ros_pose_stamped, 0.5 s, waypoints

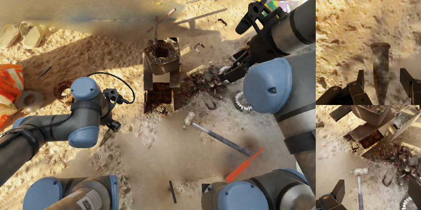R 355 -242 364, 25 36 -90, 82 -58 0, 88. L 283 171 46, 0 0 -100, -48 -88 0, 53. Camera 1 -51 806, 46 2 -89, 3 -100 -1
right_pose: {position: {x: 0.3550, y: -0.2416, z: 0.3638}, orientation: {x: -0.866, y: -0.448, z: -0.197, w: 0.103}}
right_gripper: {position: 0.0876}
left_pose: {position: {x: 0.2829, y: 0.1712, z: 0.0459}, orientation: {x: 0.969, y: -0.249, z: 0.001, w: 0.001}}
left_gripper: {position: 0.0535}

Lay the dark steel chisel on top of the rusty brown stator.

right_pose: {position: {x: 0.3551, y: -0.2414, z: 0.3637}, orientation: {x: -0.865, y: -0.449, z: -0.197, w: 0.103}}
left_pose: {position: {x: 0.2829, y: 0.1712, z: 0.0179}, orientation: {x: 0.968, y: -0.252, z: 0.003, w: 0.001}}
left_gripper: {position: 0.0316}
